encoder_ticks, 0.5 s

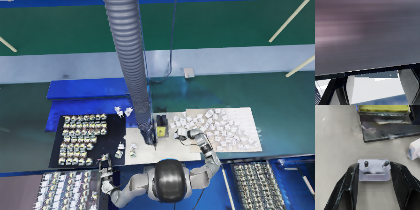R joints -25 -43 24 4 10 17 64, 263 -98 33, 10 72 -69, 99 -17 -3, 35. L joints 24 39 -3 49 97 59 52, 133 401 36, 98 19 -4, -19 98 0, 45. Camera 67 52 1064, 39 -3 -92, -6 -100 0
1768,1561,2322,2090,2162,2239,2779,35,2315,2493,2009,2601,3155,2715,2641,45

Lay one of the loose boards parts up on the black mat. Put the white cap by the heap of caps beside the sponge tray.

1760,1571,2327,2120,2151,2218,2774,0,2226,2456,2033,2757,3118,2729,2752,0
